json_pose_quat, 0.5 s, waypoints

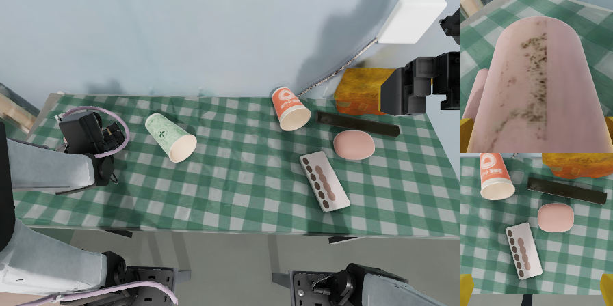R 268 -273 300, 46 0 -89, 1 -100 0, 94. L 349 401 30, 60 59 -54, 63 -76 -13, 94. Camera 46 5 549, 46 2 -89, 3 -100 0
{"right": {"position": [0.268, -0.273, 0.300], "rotation": [0.000, -0.972, -0.006, -0.235], "gripper": 0.094}, "left": {"position": [0.349, 0.401, 0.030], "rotation": [0.215, -0.836, -0.267, -0.429], "gripper": 0.094}}

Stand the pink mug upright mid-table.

{"left": {"position": [0.356, 0.405, 0.036], "rotation": [0.215, -0.832, -0.265, -0.437]}}
